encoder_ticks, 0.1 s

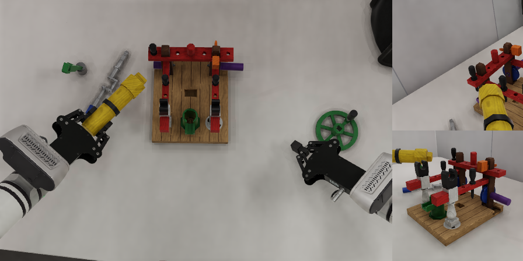R joints 10 102 -113 -45 -45 -51 57, 369 -147 48, 52 73 -44, 82 -58 0, 0. L joints 15 -88 124 106 148 11 196, 358 205 125, 76 -38 -53, -57 -78 -26, 30. Camera 105 10 1018, 27 3 -96, 10 -99 0
2162,3203,759,1535,1534,1467,2700,0,2216,1050,3454,3255,3732,2178,4280,30

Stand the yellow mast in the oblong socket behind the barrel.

2162,3203,759,1535,1534,1467,2700,0,2109,1212,3482,3303,3699,2190,4296,0
